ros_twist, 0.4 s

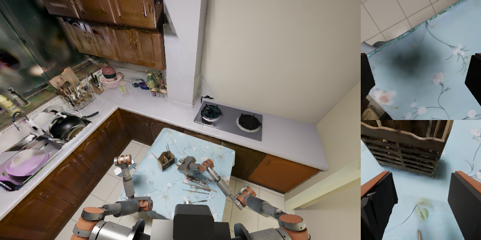R 540 64 144, 45 60 -66, 82 -56 6, 42. L 448 460 175, 24 1 -97, 65 -75 15, 72. Camera -71 32 1318, 69 3 -72, 3 -100 0

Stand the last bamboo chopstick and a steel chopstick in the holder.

right_twist: {linear: {x: -0.068, y: -0.097, z: -0.097}, angular: {x: -0.98, y: 0.66, z: 0.29}}
right_gripper: {position: 0.042}
left_twist: {linear: {x: 0.000, y: 0.000, z: 0.000}, angular: {x: 0.00, y: 0.00, z: 0.00}}
left_gripper: {position: 0.072}
